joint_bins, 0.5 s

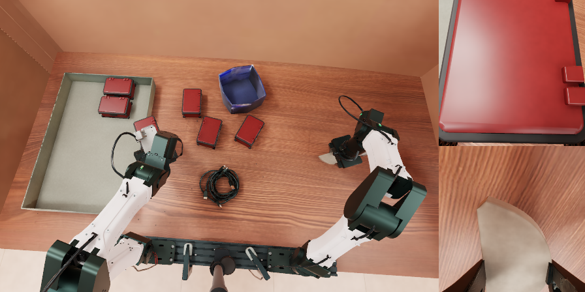R joints -21 117 84 -55 -2 48, 357 -388 41, 3 2 -100, -94 -35 -3, 45. L joints -16 76 43 -26 -27 -35, 319 241 115, 56 32 -76, 47 -88 -3, 72. Camera 74 20 893, 33 1 -94, 7 -100 1

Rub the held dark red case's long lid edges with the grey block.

128 131 124 134 128 128 13 156 179 178 100 112 77 85
